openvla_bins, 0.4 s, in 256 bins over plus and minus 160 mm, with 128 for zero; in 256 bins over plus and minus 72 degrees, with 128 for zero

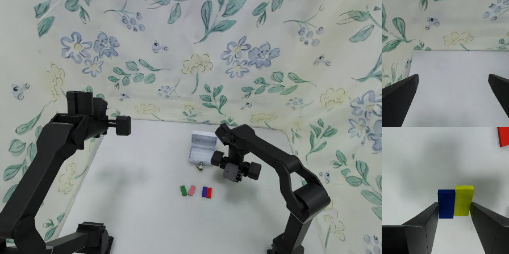R 181 193 777, 12 69 72, -89 -25 38, 35. L -283 -20 666, 4 -17 98, 100 6 -3, 86. Camera 803, 2 -63 -78

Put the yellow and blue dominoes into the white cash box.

34 77 165 159 106 112 89 128 128 128 128 128 128 254
